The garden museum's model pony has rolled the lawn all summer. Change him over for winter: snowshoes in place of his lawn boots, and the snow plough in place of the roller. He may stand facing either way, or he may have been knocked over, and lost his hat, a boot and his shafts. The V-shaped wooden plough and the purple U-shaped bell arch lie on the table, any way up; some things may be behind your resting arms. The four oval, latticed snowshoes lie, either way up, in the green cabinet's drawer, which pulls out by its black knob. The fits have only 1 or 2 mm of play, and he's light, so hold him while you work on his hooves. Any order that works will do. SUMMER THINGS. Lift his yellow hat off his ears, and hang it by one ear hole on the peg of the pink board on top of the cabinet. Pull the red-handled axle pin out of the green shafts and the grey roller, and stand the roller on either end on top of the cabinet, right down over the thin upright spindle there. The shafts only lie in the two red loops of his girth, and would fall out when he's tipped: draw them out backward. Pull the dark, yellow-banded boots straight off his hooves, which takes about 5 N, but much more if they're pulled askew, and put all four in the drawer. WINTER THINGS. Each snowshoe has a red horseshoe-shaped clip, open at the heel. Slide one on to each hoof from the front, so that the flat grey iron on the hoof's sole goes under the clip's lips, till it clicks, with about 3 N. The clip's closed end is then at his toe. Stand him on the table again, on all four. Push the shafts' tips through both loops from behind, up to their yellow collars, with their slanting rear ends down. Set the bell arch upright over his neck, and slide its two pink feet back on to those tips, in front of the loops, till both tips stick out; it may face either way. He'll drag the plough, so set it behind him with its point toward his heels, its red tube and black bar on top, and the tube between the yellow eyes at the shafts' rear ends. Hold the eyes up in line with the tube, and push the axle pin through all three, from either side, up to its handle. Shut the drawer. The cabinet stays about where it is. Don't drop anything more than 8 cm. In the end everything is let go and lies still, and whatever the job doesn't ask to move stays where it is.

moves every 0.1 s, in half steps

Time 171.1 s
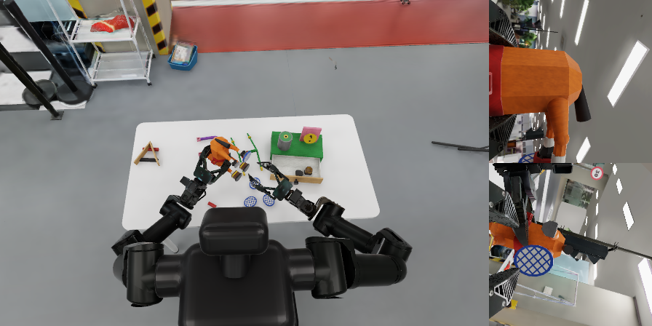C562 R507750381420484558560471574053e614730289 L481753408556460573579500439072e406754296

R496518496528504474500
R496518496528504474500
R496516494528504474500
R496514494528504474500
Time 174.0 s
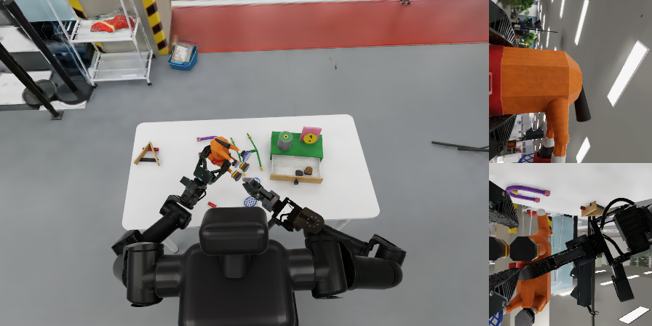C562 R497769377422502563498400500053e611736286 L481753408556460573579500439072e406754296

R466496528
R470498524
R481500515
R489498509
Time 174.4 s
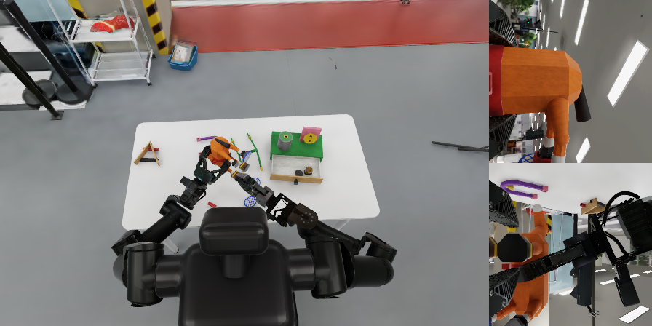C562 R492769381422501563498400500053e607740288 L481753408556460573579500439072e406754296

R496500504
hold
R498500500500500502460
R498498500500500502460
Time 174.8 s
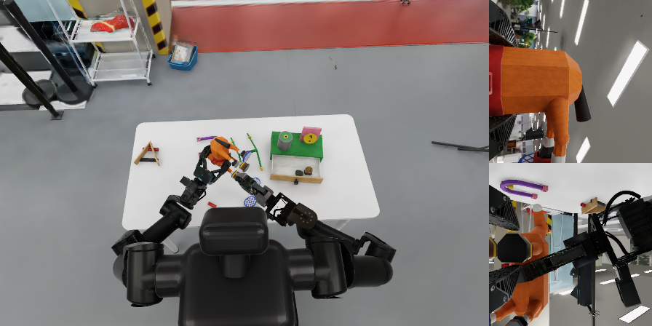C562 R491769381423501563498400500040e606740289 L481753408556460573579500439072e406754296

R498500500500500500460
R500500500500500500466
R500500500500500500466
R500500500500500500466
R506500496
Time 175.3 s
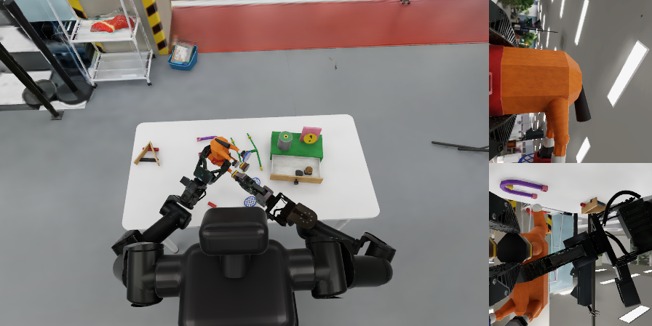C562 R492769381423501563498400500035e607740288 L481753407556460573579500439072e406754296

R510500493
R521498485
R527496480 L494500502
R519496485 L496500502
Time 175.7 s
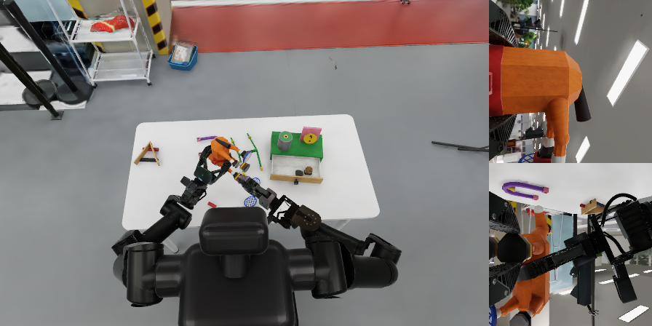C562 R495768378422501563498400500035e610737287 L482752407556460572579500439072e406754296

R517492489
R517488491
R517488491
R514490493
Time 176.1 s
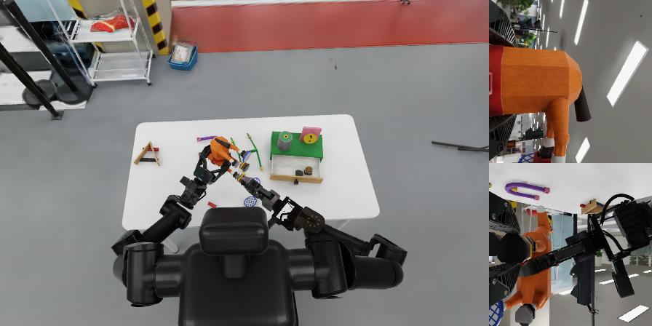C562 R498767376422501563498400500035e612734285 L481752407556460573579500439072e406754296

R510492495
R512488495
R515482491
R510486495
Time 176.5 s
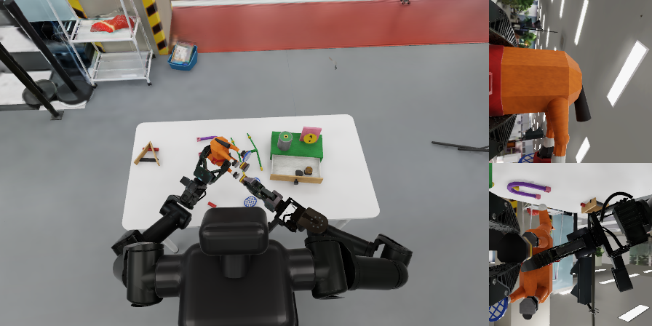C562 R500765374422501563498400500035e614731285 L481752407556460573579500439072e406754296

R504494498
hold
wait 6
R507506508492502496490
R517514517487504489490
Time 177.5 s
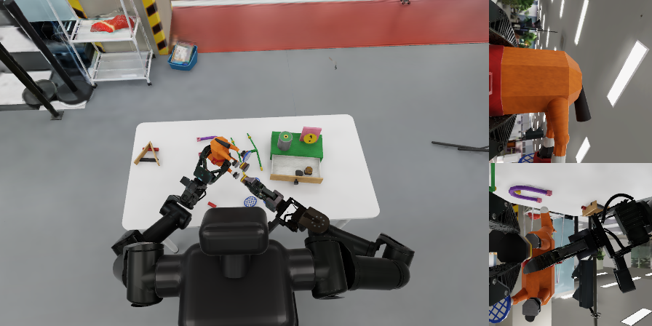C562 R501765375423504564497400503035e615730285 L481752407556460573579500439072e406754296

R526518528479506483490
R532522532473506480490
R536520536473506478490
R538522538473508476490
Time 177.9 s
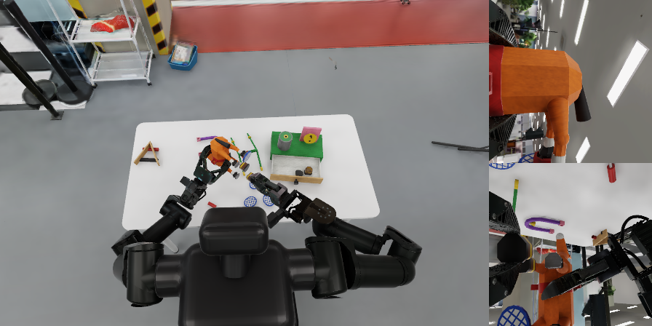C562 R508772381429530564482405525035e618725288 L481752407556460573579500439072e406754296

R538520538473508476490
R536520538471508476490
R538520540471508476490
R535518542471508478490
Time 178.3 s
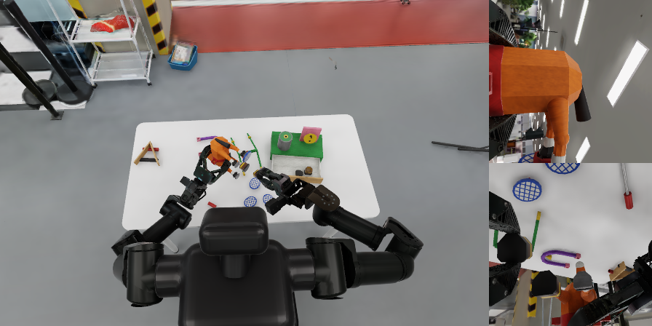C562 R516779388440556557468418547035e617724293 L481752407556460573579500439072e406754296

R537520544471510478490
R537520544473510478490
R535520542473508478490
R536524540471508476490
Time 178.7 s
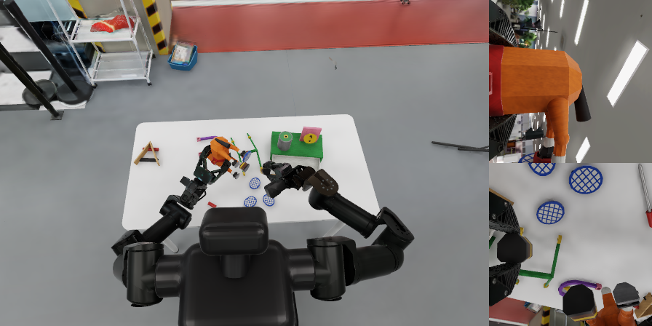C562 R525785395455577546459437566035e612727302 L481752407556460573579500439072e406754296

R535522542471510476490
R535524542469510478490
R535524542469508478490
R537524542471508476490
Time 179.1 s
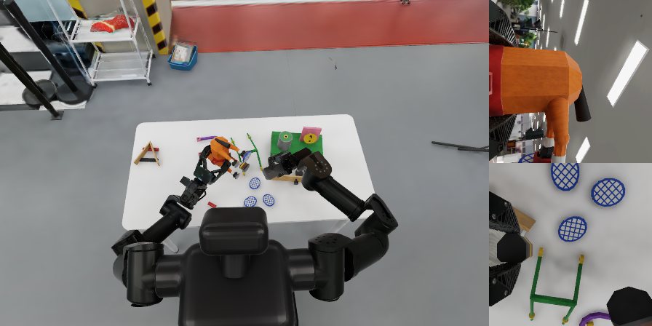C562 R533790402472592529455461580035e603729315 L481752407556460573579500439072e406754296

R535524542471508476490
R536526540469508476490
R536528540471508476490
R536528538471510478490
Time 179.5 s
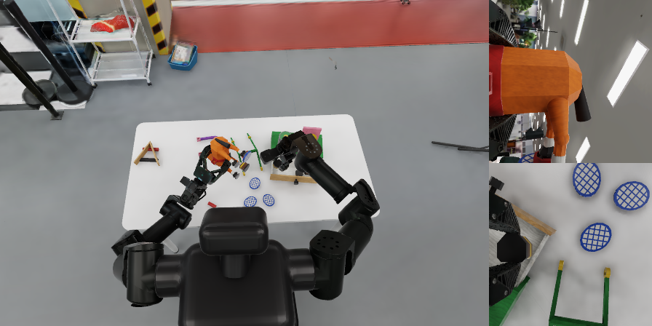C562 R540796408489599509455487589035e592728328 L481752407556460573579500439072e406754296

R528536530477508483490
R521538523485504487490
R513532511491502491490
R508526504494502496490
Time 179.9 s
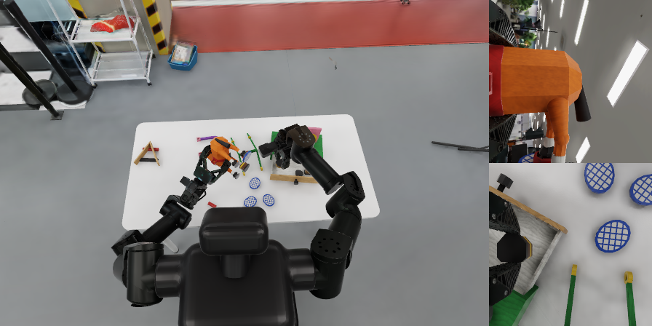C562 R544803412496600499458499591035e582726335 L481752407556460573579500439072e406754296

R504524502
R502524500
R500520500
R500518498
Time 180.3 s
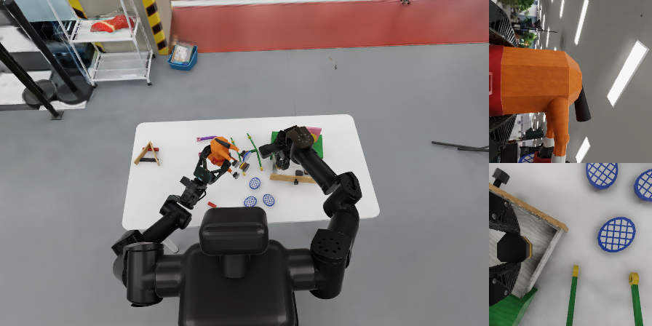C562 R544807413497600499458500591035e581727336 L481752407556460573579500439072e406754296

R500512498
R500512500
R500516500
R500518498
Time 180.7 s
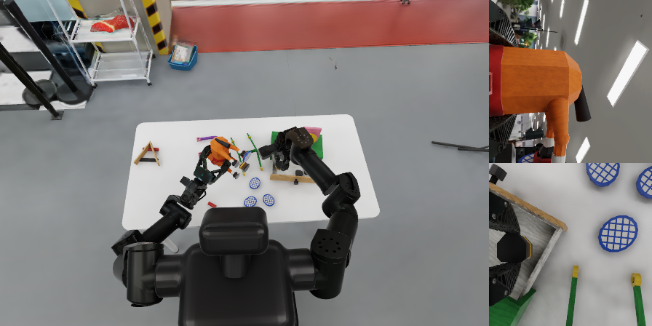C562 R544809413497600499458500591035e580727336 L481752407556460573579500439072e406754296

R500512498
R500506498
hold
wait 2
R500500500500500498514
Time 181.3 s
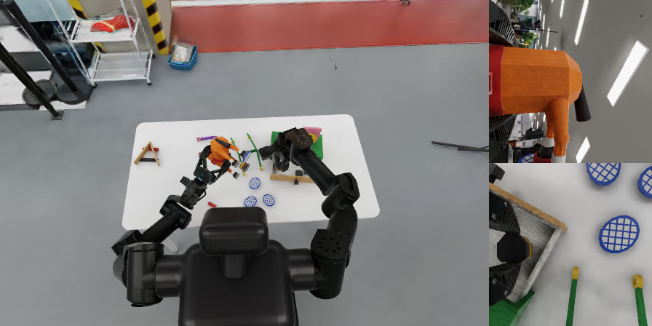C562 R544810413497600499458500591035e579728336 L481752407556460573579500439072e406754296

R500500500500500498514
R498500500500500500513
R500500500500500500506
hold
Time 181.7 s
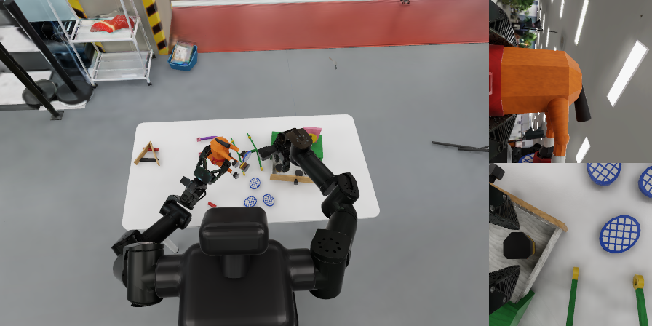C562 R544811413497600499458500591047e579728336 L481752407556460573579500439072e406754296

hold
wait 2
R498482500
R498464498
R493446490502508506528
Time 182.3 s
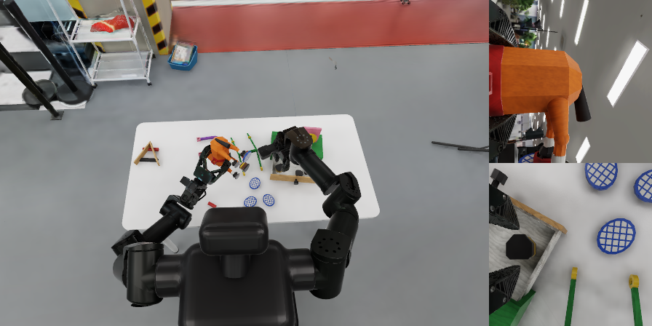C562 R543806412497600498459500591050e581727335 L481752407556460573579500439072e406754296

R487440479501516510528
R478448461501524512522
R471458448501528514509
R479478459499518510500
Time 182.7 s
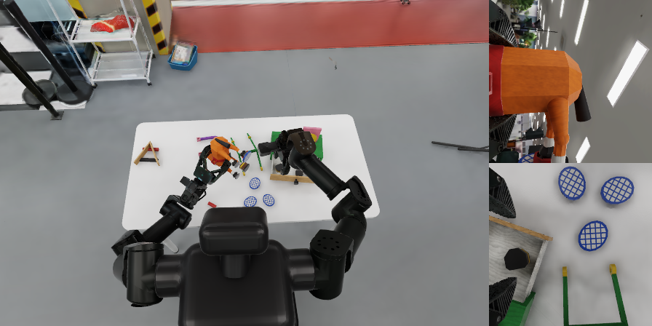C562 R540797405490599500474497597075e588729330 L481752407556460573579500439072e406754296

R484486469499512508500e525496486
R486488469499516508500e525494488
R488484467502518506500
R482486463499518508500
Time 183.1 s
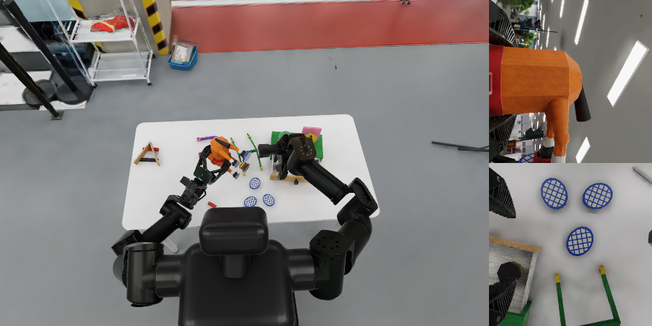C562 R537794398484599501487496599075e592729327 L481752407556460573579500439072e406754296

R482488467499518510500
R484490469499518510500
R482490469501518508500
R482490471501518508500e513500487
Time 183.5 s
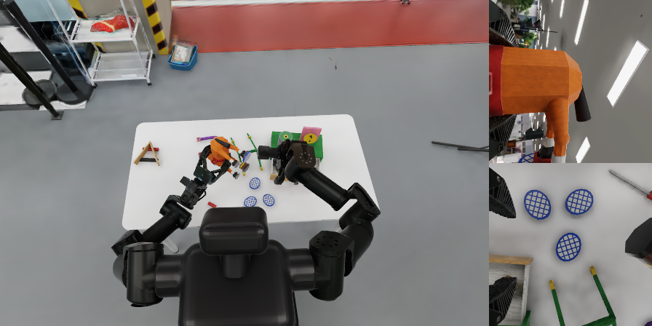C562 R534792392479598504499496600075e594731323 L481752407556460573579500439072e406754296

R479500479499518508500e507504490
R483508487499518508500
R477514489499518510500
R477514489499518510500
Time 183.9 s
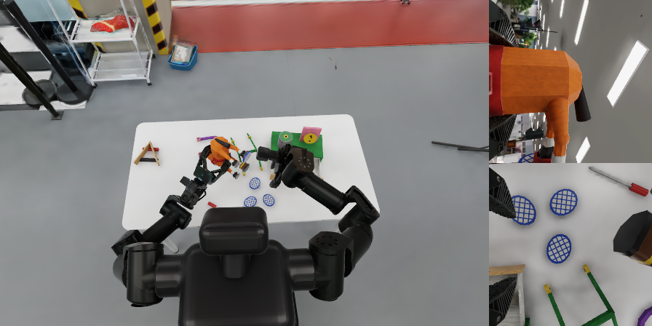C562 R529793389473596507514497599075e593734321 L481752407556460573579500439072e406754296

R476522494499518508500
R476530500499520508500
R476532504499520510500
R476532504499520510500
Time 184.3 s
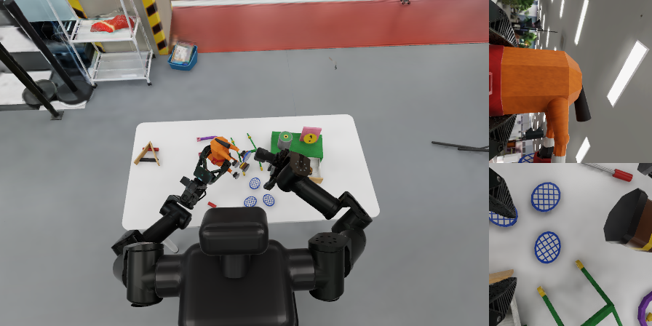C562 R524798390468594512528497596075e589740319 L481752407556460573579500439072e406754296

R478532505499518508500
R480530505499516508500
R484526505500514506500
R488520501500512506500
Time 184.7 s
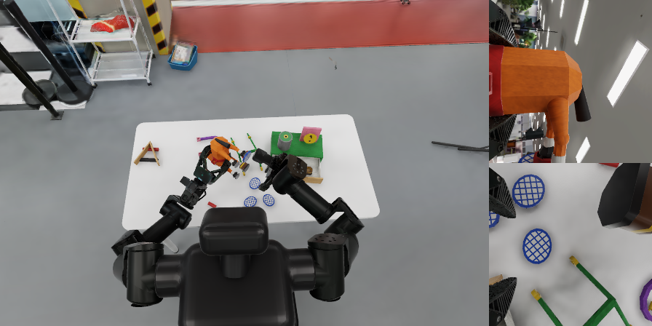C562 R521803391465593515537499593075e584745316 L481752407556460573579500439072e406754296

R490516501500510504500
R496512502498506502500
R494510502500506502500
R494512504500508504500
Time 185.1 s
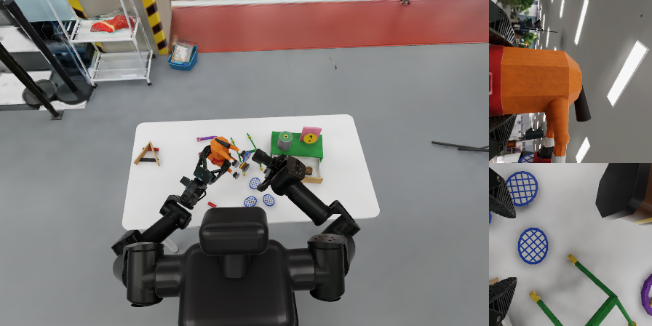C562 R519806391464592517542500591075e581748315 L481752407556460573579500439072e406754296

R490514501500508504500
R494512502500506502500
R498506500
hold
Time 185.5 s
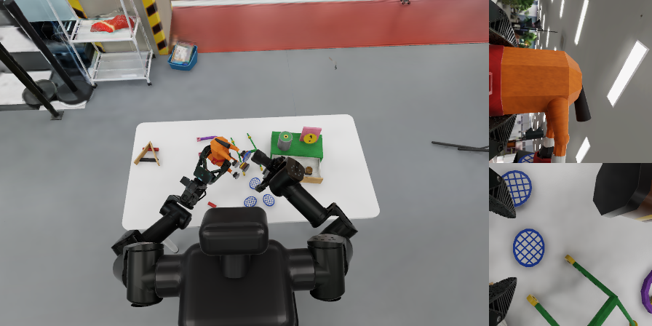C562 R517807391463591518545501589075e579749313 L481752407556460573579500439072e406754296

Re492506496
Re492506496
R496502498
hold
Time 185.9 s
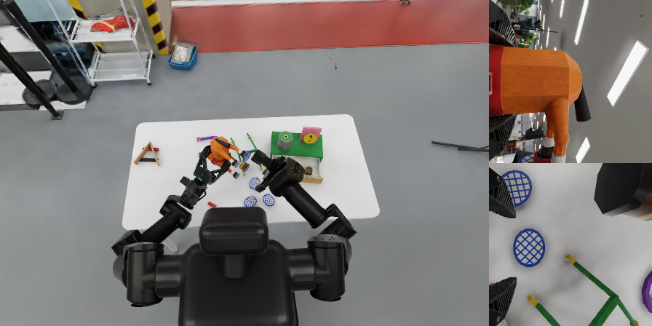C562 R517807391463591518545501589075e578750313 L481752407556460573579500439072e406754296

hold
hold
hold
hold
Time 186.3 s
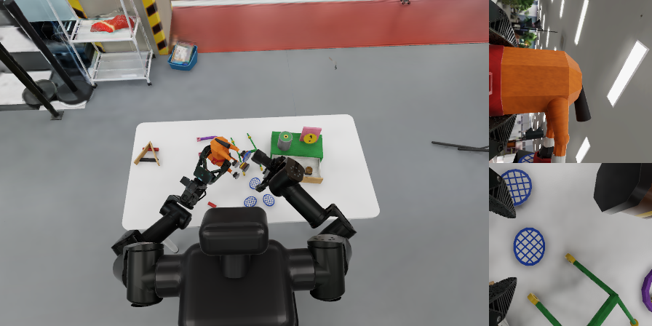C562 R518807392463591518545500589075e578750313 L481752407556460573579500439072e406754296

R496514502
R490526505
R486540505
R484544507
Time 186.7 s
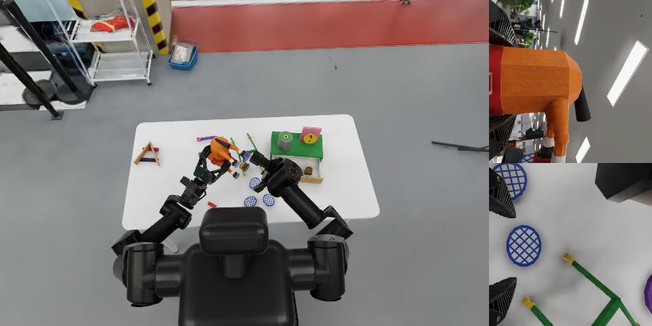C562 R515813393463591519545500589075e575752312 L481752407556460573579500439072e406754296

R486540503
R488534503
R492522503
R496514502
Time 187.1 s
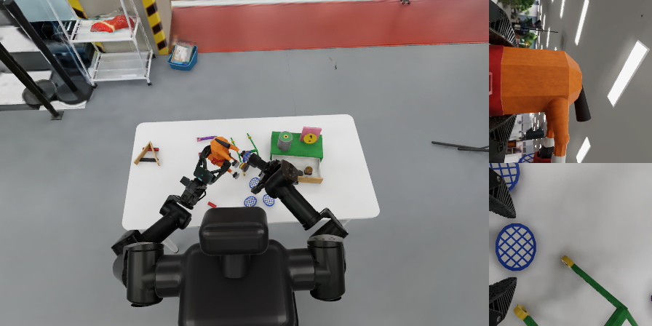C562 R513818394463591518545500589075e572753312 L481753407556460573579500439072e406754296

R498506500
hold
R498502498498500500460
R498502498500500500460
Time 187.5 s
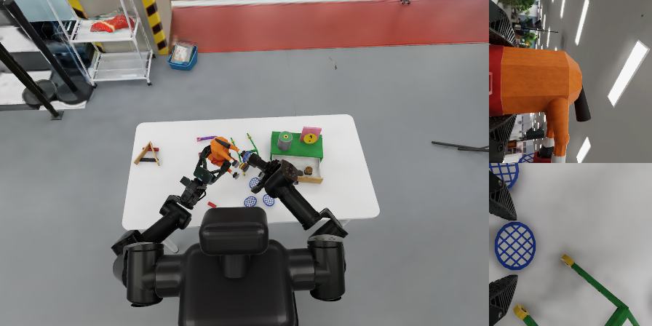C562 R513819394463591518545500589066e572753312 L481753407556460573579500439072e406754296

R498502498500500500460
R498502498500500500460
R498500498498500500460
R498500498500500500460
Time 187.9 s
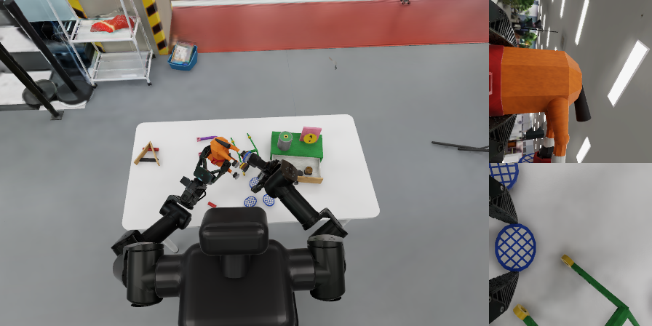C562 R513819394463591518546501589062e572753312 L481753407556460573579500439072e406754296

R504486496
R508470495
R518444493
R526424496
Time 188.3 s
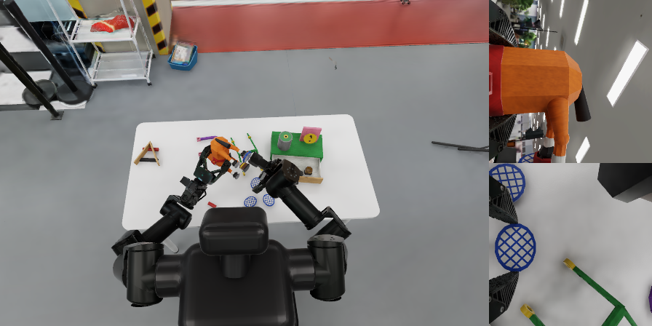C562 R514814391463591517545502589062e574752312 L481752407556460573579500439072e406754296

R524430502
R518448503
R510472503
R506488504
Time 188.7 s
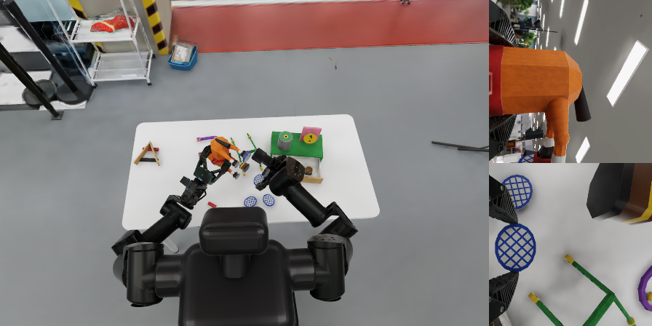C562 R518804391463591518545501589062e579749314 L481752407556460573579500439072e406754296

R504496504
R504496504
R504496504
R504496504
R502496504
R502496502
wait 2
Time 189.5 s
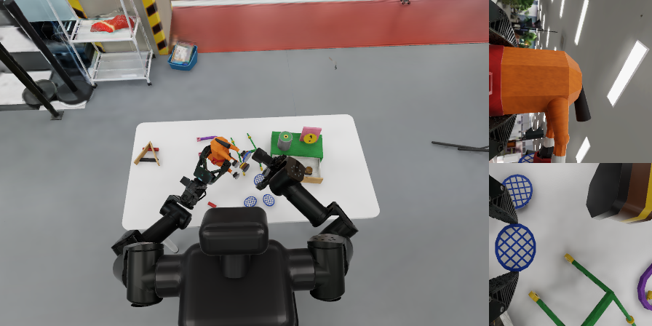C562 R518803391463591518545500589062e580749314 L481752407556460573579500439072e406754296

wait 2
R498494496498504506490
R497486490495510514490
R495480482495516522490
R495476478494520526490
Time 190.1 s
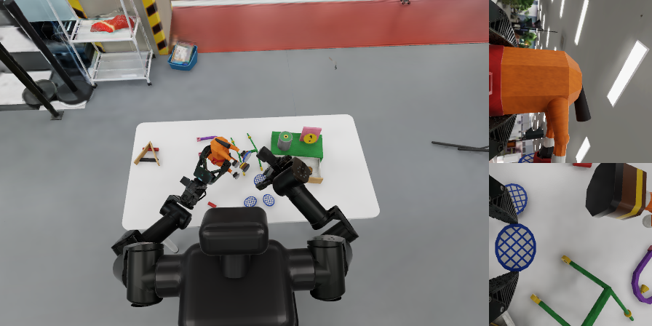C562 R518800389455587519552508585062e579751310 L481752407556460573579500439072e406754296

R496472474494524530490
R496470474494524532490
R496470474492524532490
R498470474492526532490
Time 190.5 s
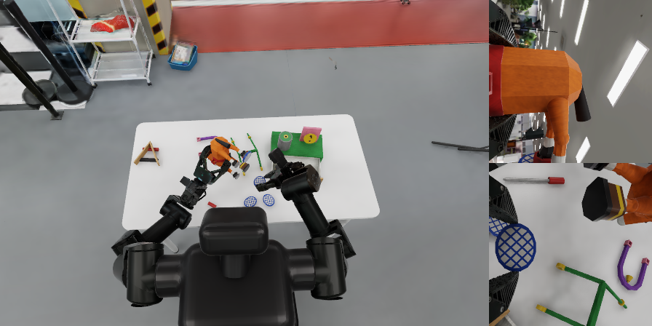C562 R517794384441577524562524575062e576757299 L481752407556460573579500439072e406754296

R496468474492526532490e457530443
R496470474492524532490
R494470474494524532490
R498470474494524532490
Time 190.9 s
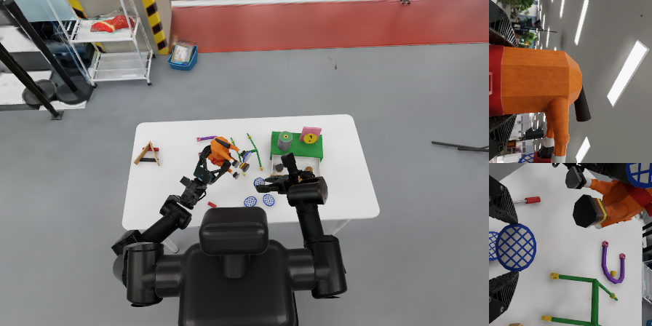C562 R516788380432566531567539563062e568762290 L481752407556460573579500439072e406754296

R496468474492524532490
R495468478492526532490
R491466483492524532490
R489470487496522534490
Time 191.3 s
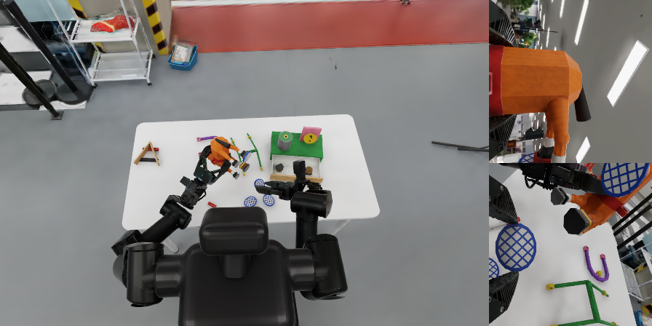C562 R514780376423550541564559549062e555764281 L481752407556460573579500439072e406754296

R486484493501512522490
R508496497500510506490e506500476
R508500499
hold
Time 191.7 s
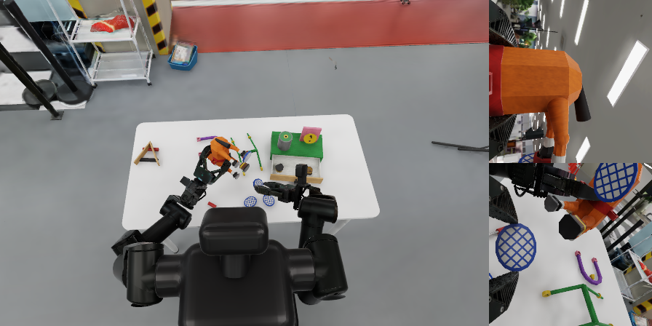C562 R514779375423545545563562546062e555765277 L481752407556460573579500439072e406754296

hold
hold
R494492500498506508490
R490482501495512516490
R496476502493520522490
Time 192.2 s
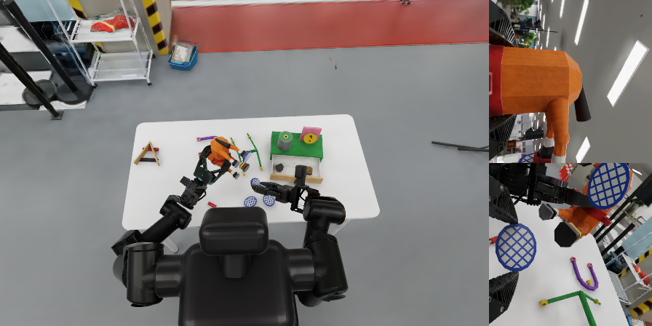C562 R511776375421539547560568543062e556764274 L481752407556460573579500439072e406754296

R496472504490524525490
R496474504490524525490
R498480504491522523490
R500490502491518517490
